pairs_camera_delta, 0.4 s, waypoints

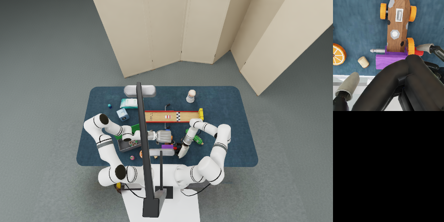R 68 294 1213, -41 -5 91, 4 100 7, 22, tips -17 97 116, -34 122 143, -32 80 87, -42 81 67, -56 83 55. L -11 228 1106, 1 59 80, 100 -4 1, 96, tips -1 73 139, 8 161 143, 18 80 84, 35 78 77, 50 82 63. Camera 1260, -2 -43 -90

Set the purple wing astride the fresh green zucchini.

R: position x=-3 y=-1 z=+1 rotation rx=+0.4 ry=-0.3 rz=+0.2 grip=-17 thumb thumb_x=+0 thumb_y=+0 thumb_z=+1 index index_x=+0 index_y=+0 index_z=+0 middle middle_x=+0 middle_y=+0 middle_z=+0 | L: position x=+16 y=+15 z=+17 rotation rx=-0.9 ry=+2.0 rz=+1.8 grip=+7 index index_x=+0 index_y=+0 index_z=+0
